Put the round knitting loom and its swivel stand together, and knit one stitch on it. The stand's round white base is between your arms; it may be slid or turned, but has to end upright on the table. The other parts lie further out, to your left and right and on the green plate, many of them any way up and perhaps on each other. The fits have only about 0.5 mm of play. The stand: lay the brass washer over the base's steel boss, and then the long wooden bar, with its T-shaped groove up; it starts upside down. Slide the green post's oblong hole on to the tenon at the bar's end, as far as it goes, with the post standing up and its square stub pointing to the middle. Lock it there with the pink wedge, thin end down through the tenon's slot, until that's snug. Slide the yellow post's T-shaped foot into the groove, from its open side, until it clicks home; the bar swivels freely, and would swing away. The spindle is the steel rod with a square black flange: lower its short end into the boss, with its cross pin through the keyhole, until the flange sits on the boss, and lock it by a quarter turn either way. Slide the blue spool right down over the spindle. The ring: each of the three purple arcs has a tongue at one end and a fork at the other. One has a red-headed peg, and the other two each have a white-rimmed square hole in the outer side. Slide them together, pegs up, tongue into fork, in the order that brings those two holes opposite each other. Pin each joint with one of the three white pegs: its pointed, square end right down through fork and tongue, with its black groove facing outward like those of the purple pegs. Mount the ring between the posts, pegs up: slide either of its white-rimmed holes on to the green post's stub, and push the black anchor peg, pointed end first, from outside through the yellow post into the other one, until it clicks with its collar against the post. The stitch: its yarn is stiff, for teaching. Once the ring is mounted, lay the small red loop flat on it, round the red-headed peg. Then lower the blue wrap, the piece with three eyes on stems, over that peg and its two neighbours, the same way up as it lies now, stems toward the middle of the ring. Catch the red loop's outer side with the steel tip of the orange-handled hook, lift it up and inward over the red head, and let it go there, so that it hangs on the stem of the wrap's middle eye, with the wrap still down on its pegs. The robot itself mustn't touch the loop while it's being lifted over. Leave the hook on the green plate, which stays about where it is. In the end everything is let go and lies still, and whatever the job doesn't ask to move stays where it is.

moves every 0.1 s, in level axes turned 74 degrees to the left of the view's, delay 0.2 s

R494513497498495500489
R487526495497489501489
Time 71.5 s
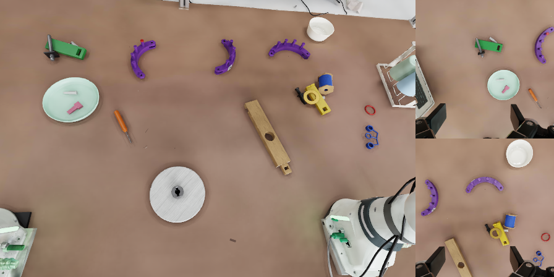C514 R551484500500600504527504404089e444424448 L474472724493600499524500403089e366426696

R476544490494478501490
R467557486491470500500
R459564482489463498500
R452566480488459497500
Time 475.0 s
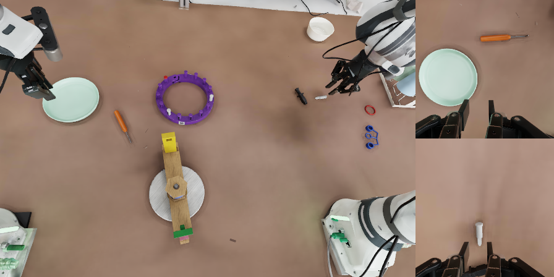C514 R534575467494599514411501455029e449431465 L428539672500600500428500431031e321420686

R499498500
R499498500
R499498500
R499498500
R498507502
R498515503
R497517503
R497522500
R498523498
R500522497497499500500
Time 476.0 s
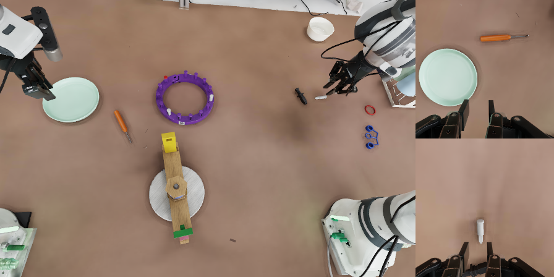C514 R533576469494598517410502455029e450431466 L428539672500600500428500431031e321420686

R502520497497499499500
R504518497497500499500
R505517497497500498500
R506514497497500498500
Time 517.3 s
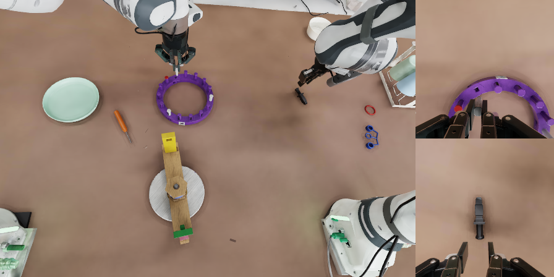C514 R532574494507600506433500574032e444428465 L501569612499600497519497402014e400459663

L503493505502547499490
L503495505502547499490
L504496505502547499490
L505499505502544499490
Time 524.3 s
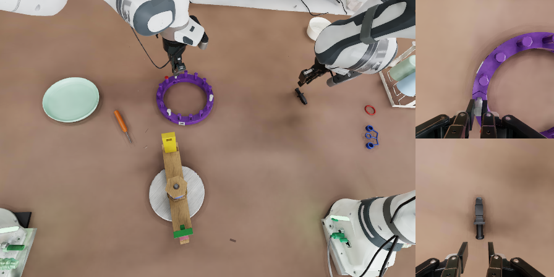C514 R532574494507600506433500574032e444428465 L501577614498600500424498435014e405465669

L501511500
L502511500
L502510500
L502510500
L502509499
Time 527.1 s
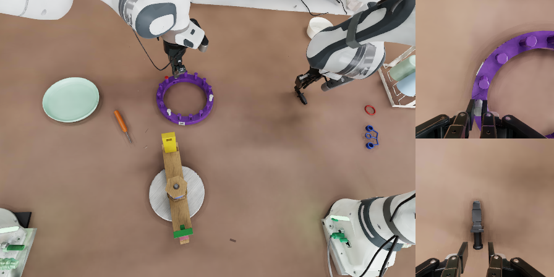C514 R532581494506600505434500575032e448432470 L502580614497600500424498435014e406467668

R504508502502499498500
R504508502502499498500
R504508502
R503506502
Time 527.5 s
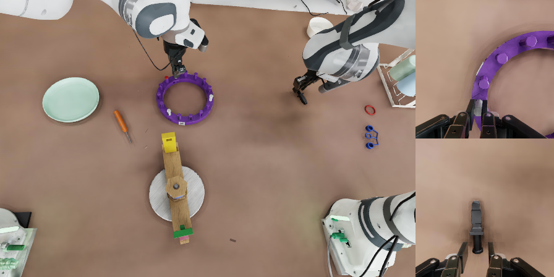C514 R532584494506600505434500575032e450434471 L502580614497600500424498435014e406467668

R503504502
R503502502
R503501502
R503500502
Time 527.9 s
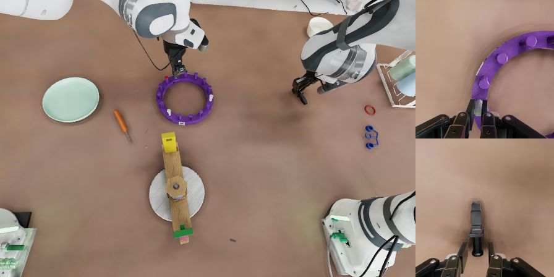C514 R532586495506600505434500575032e451435472 L502580614497600500424498435014e406467668

R502500501
hold
hold
hold
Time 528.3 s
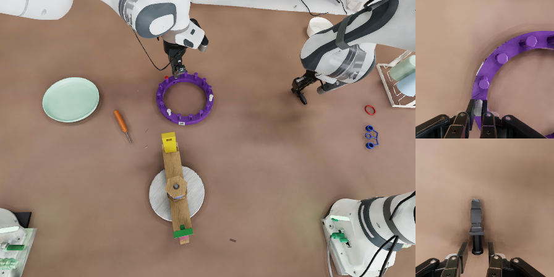C514 R533586495507600506433500575032e451435472 L502580614497600500424498435014e406467668

hold
hold
hold
hold
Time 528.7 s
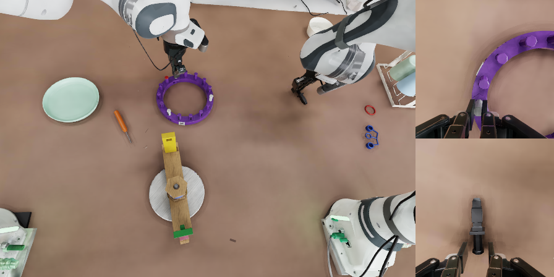C514 R533586495508599507433500574032e451435473 L502580614497600500424498435014e406467668

R499500500500500500469
R499500500500500500469
R499500500500500500469
R499500499500500500485
R499500499500500500485
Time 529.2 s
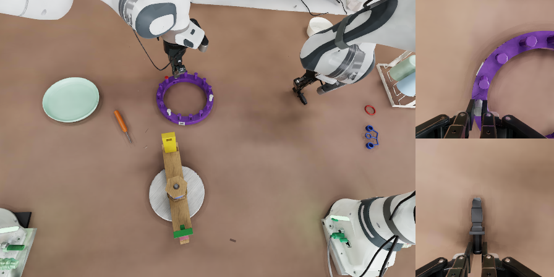C514 R533586495508599507433500574016e451435473 L502580614497600500424498435014e406467668

R499500499500500500485
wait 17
L500502500500500500516
L500502500500500500516
L500502500500499500516
L500500500500499500508
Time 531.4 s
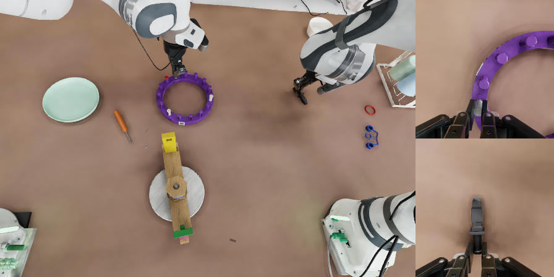C514 R533586495508599507433500574016e451435473 L502580614497600501424498435017e407467668

L502494499
L503490499
L502490499
L499492501
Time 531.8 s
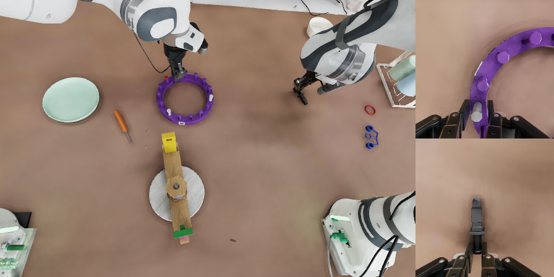C514 R533586495508599507433500574016e451435473 L501582614496600501424498435029e407469668

L497495502
L496496503
L496497503
L496481503
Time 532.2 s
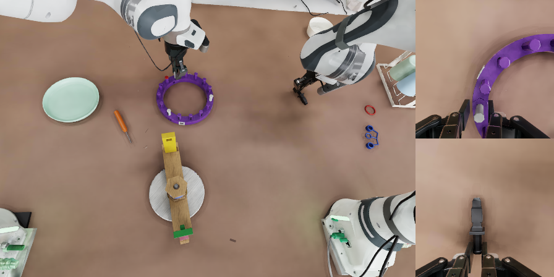C514 R533586495508599507433500574016e451435473 L503581613497600500425498434029e407468668

L496465503
L492447503500510501500
L489435503500520501500
L480441503499534502511
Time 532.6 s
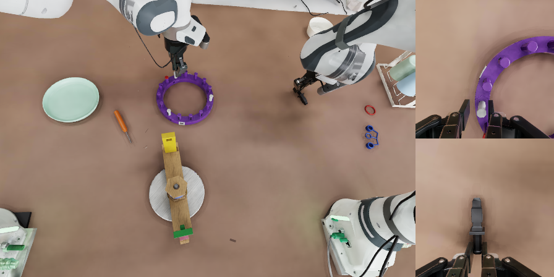C514 R533586495508599507433500574016e451435473 L504576614498600501424499435029e406466668

L473452505499542502511
L468469509499547502511
L465482511500549502500
L463491511500550502500
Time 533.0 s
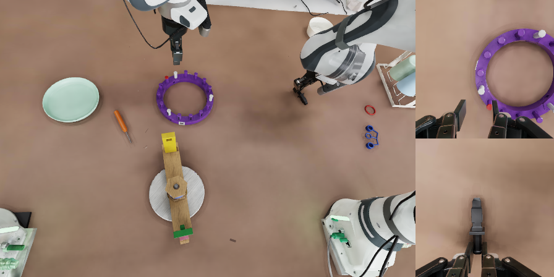C514 R533586495508599507433500574016e451435473 L501557613500600501408500460040e401457670

L463495510499550501500
L464499508498550500500
L464502509498550500500
L465507509498550500500
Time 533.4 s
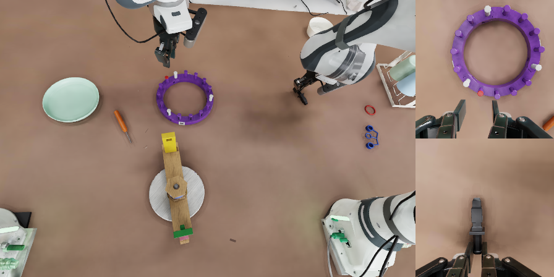C514 R533586495508599507433500574016e451435473 L492554616499600503400498508040e396449676

L466511509498550500500
L468518508498550499500e486485514
L470523507498550499500e489489513
L475532506498546499500
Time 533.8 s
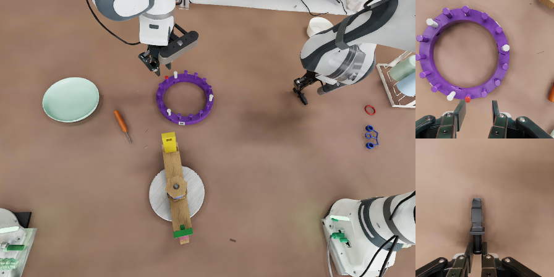C514 R533586495508599507433500574016e451435473 L483556618499600502417498555040e393444680

L479539504498543499500
L487539502498530500500
L494539498497519500500
L500528494496511500500
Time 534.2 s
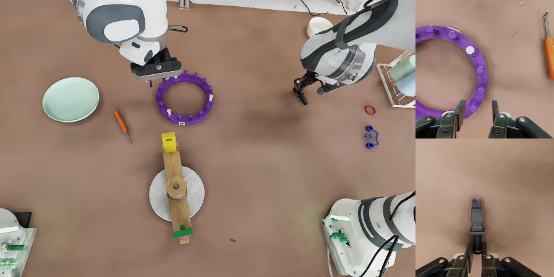C514 R533586495508599507433500574016e451435473 L475566621500600503448497586040e392442682

L504519493496507500500
L505510494496505500500
L506505496497504500500
L506503496497503500500
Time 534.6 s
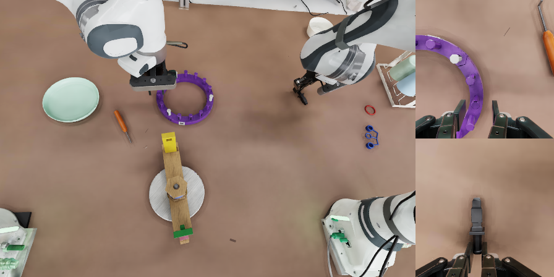C514 R533586495508599507433500574016e451435473 L473573621500600503457497590040e394444683

L506503496497503500500
L506503496497502500500
L504503496
L502503496
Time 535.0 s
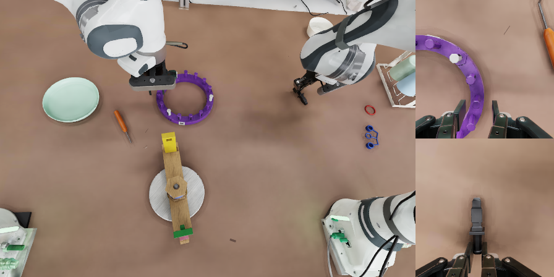C514 R533586495508599507433500574016e451435473 L474574621501600502459498591040e394445683

L501501496
L501500496
L501499498
hold
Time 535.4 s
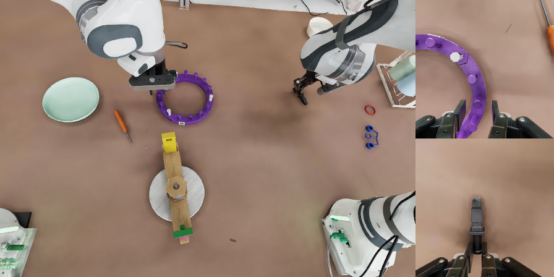C514 R533586495508599507433500574016e451435473 L474575620500600500460500591040e395446684

hold
L499500502
L499500502
L499500502
L499500502
L498500501
L498500501
L498500501
L498509501
L499517501
L499518501
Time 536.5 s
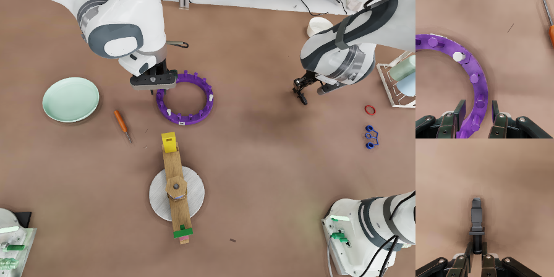C514 R533586495508599507433500574016e451435473 L475575620500600500460500592040e396446684

L500521500
L502520499
L504518498
L505516497
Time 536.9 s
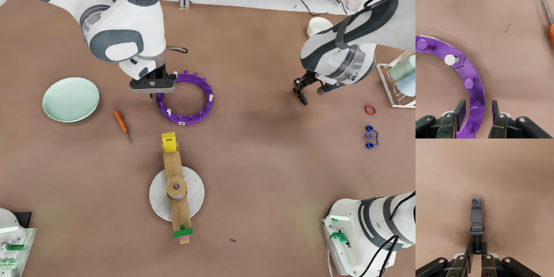C514 R533586495508599507433500574016e451435473 L473579621499600501461499592040e397448685

L505514496
L506512496
L506510496
L506510496
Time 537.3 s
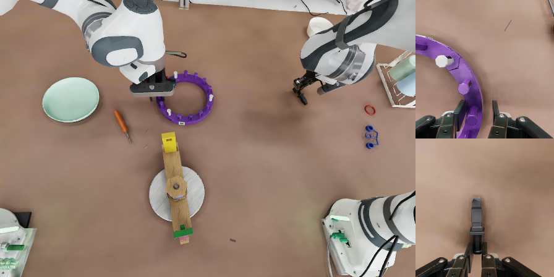C514 R533586495508599507433500574016e451435472 L473583621498600500461499592040e399450685

L506510496
L506508496
L506506496
L506504496
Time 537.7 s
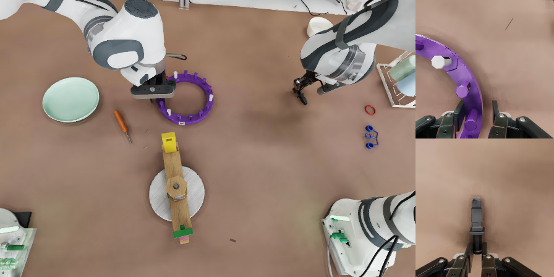C514 R533586495508599507433500574016e451435472 L473586621498600500461499592040e400451685

L506503496
L504502497
L503502498
hold
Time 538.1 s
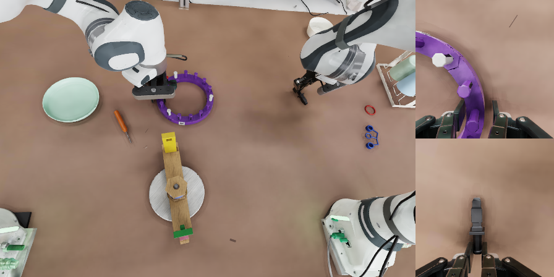C514 R533586495508599507433500574016e451435472 L474587621500600500460500592040e400452684

hold
hold
hold
hold
